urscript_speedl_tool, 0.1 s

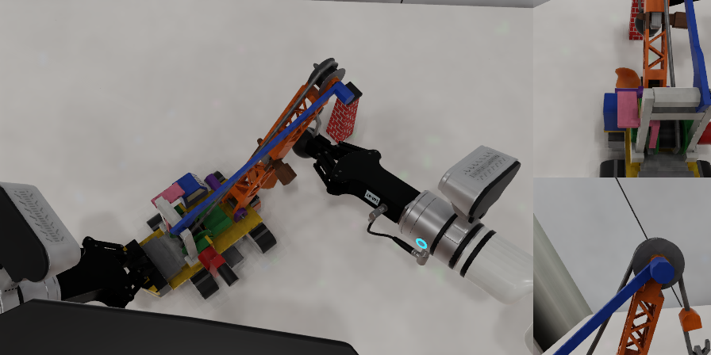R 62 625 295, -72 21 66, 67 46 58, 7. L -150 658 157, 49 79 38, 63 -2 -77, 12. Camera 756, 0 93 38, 100 0 0

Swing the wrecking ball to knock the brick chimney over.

speedl(in_tool([0.007, -0.007, -0.111, 0.00, 0.00, 0.00]), a=5) # right
rq_move(228) # right
speedl(in_tool([0.000, 0.000, 0.000, 0.00, 0.00, 0.00]), a=5) # left
rq_move(255) # left
